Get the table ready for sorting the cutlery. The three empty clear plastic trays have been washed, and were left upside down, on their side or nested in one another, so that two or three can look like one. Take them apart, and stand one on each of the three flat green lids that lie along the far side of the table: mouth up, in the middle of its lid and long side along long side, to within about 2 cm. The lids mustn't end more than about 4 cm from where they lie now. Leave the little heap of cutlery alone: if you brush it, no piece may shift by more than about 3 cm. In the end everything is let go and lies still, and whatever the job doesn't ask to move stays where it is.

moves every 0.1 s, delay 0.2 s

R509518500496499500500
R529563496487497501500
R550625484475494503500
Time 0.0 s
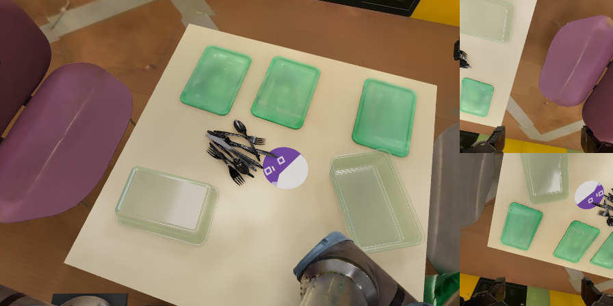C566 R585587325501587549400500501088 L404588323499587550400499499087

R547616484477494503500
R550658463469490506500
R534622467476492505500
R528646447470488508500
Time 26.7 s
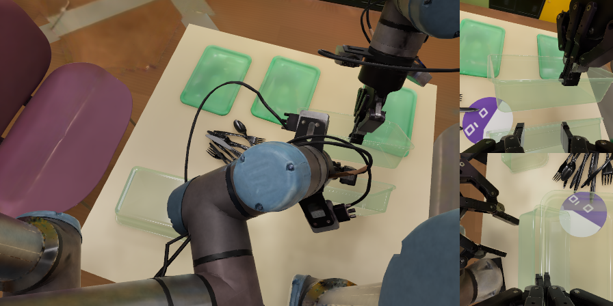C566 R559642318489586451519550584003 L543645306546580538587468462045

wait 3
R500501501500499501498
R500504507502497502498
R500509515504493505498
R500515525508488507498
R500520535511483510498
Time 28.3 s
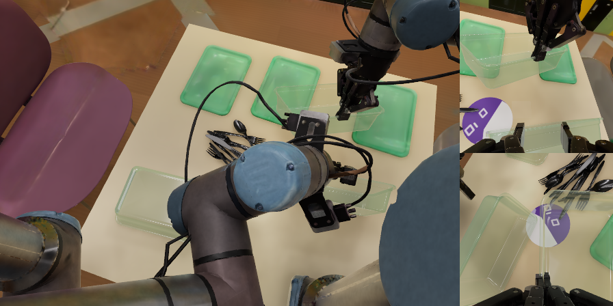C566 R558656343487595471468523592003 L543645306547580538587468462045

R494533572525456509498
R493531568524457507498
R493528564523459506498
R493525558522461504498
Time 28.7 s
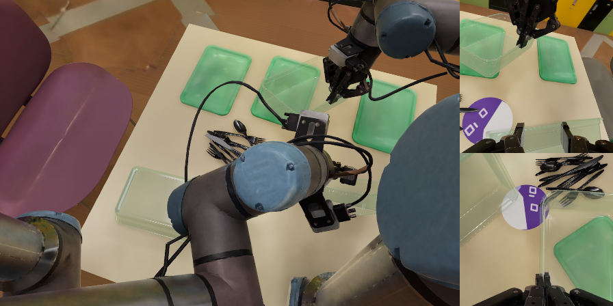C566 R557663359486598485439504579003 L543645306547580538587468462045

R493522551519465503498
R494518543517470502498
R495514534514476501498
R496510525510482501498
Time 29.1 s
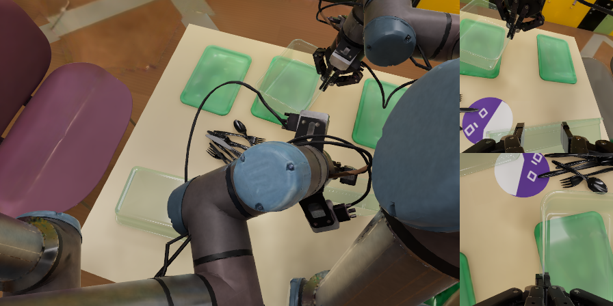C566 R556670374485599500415487551003 L543645306547580538587468462045

R497506516507489500498
R498504509504493500498
R498502505502497500498
R499502502
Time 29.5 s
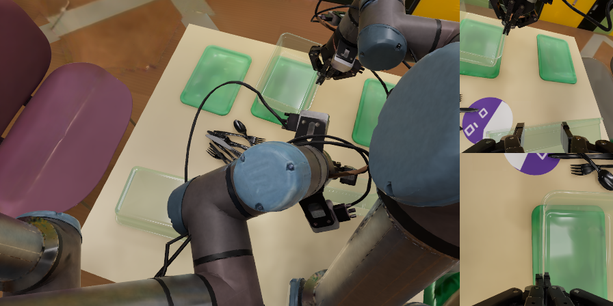C566 R555672380484599506409483538003 L543645306547580538587468462045

R499502501
hold
hold
hold
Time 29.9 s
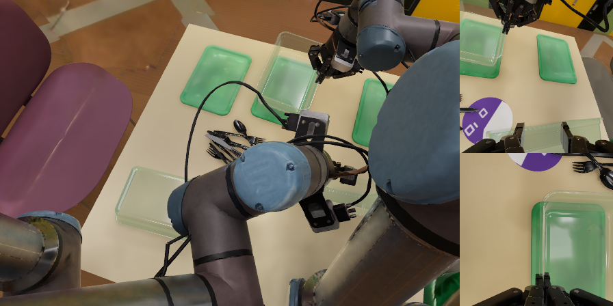C566 R555673380484599506409483537003 L543645306547580538587468462045

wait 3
R500505500 L497496500503507503500
R500511500 L494491499507513506500
R500511500 L494491499507513506500
R500515500 L493488500509517507500
R500518500 L492487500511519508500
